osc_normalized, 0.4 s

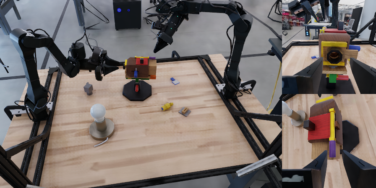R 154 -101 227, -24 60 -77, 91 -15 -40, 22. L 143 93 168, -18 -98 -3, -98 18 2, 39. Camera -659 95 726, 72 -11 -69, -15 -99 0

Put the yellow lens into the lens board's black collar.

[0.000, 0.000, 0.000, 0.000, 0.000, 0.000, 0.45, -0.261, 0.060, 0.017, 0.181, 0.200, 0.080, 0.00]
